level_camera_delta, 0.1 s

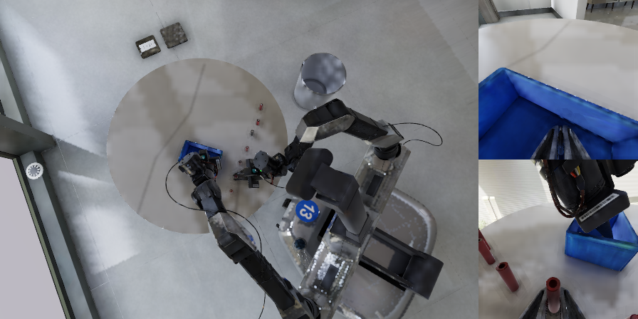R -7 1047 135, -80 59 -8, -10 0 99, 11. L -123 1046 216, -9 77 63, 99 -1 15, 5. Camera 1508, 0 98 19, 100 0 0

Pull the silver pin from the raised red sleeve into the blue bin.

R500506499499500500489 L500500500500500500511
